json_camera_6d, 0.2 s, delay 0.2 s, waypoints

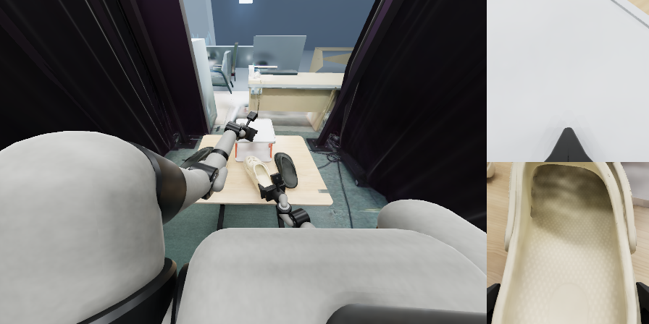R 119 108 710, -37 -42 83, 92 -28 27, 79. L 62 -159 796, 54 -4 84, 76 46 -46, 0. Base. Camera 644, 0 -70 -72
{"right": {"position": [0.119, 0.108, 0.710], "rotation": [-0.121, -0.861, -0.494, 0.919, -0.285, 0.272], "gripper": 0.079}, "left": {"position": [0.062, -0.159, 0.796], "rotation": [0.364, -0.890, -0.276, 0.761, 0.455, -0.463], "gripper": 0.000}, "base": [0.000, 0.000, 0.000]}

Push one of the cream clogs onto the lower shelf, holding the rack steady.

{"right": {"position": [0.121, 0.121, 0.694], "rotation": [-0.060, -0.870, -0.490, 0.983, -0.137, 0.122], "gripper": 0.040}, "left": {"position": [0.057, -0.132, 0.808], "rotation": [0.372, -0.900, -0.225, 0.765, 0.435, -0.476], "gripper": 0.000}, "base": [0.000, 0.000, 0.000]}
